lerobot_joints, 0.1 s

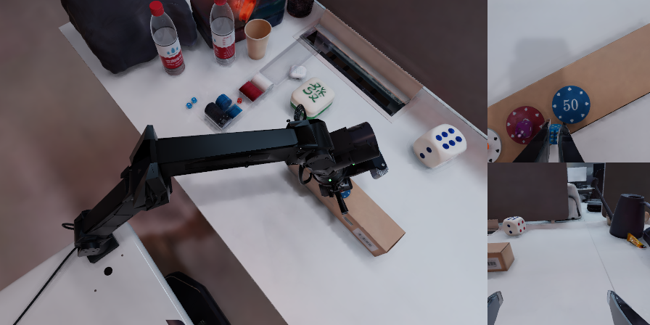R joints -1 0 0 -1 -2 1, 247 -299 152, 100 3 -5, 3 -100 -3, 88. L joints -26 130 124 -57 -1 1, 494 65 101, 36 -19 -91, -45 -89 1, 11. Camera 198 6 747, 24 31 -92, 79 -61 0
{"right_j1.pos": -1.1, "right_j2.pos": 0.0, "right_j3.pos": 0.0, "right_j4.pos": -1.0, "right_j5.pos": -1.6, "right_j6.pos": 1.4, "right_grip.pos": 100, "left_j1.pos": -25.7, "left_j2.pos": 130.1, "left_j3.pos": 124.0, "left_j4.pos": -57.2, "left_j5.pos": -1.0, "left_j6.pos": 0.9, "left_grip.pos": 12}

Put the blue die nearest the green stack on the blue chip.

{"right_j1.pos": -1.1, "right_j2.pos": 0.0, "right_j3.pos": 0.0, "right_j4.pos": -1.0, "right_j5.pos": -1.6, "right_j6.pos": 1.4, "right_grip.pos": 100, "left_j1.pos": -27.4, "left_j2.pos": 136.2, "left_j3.pos": 133.3, "left_j4.pos": -60.8, "left_j5.pos": -2.0, "left_j6.pos": -0.3, "left_grip.pos": 0}
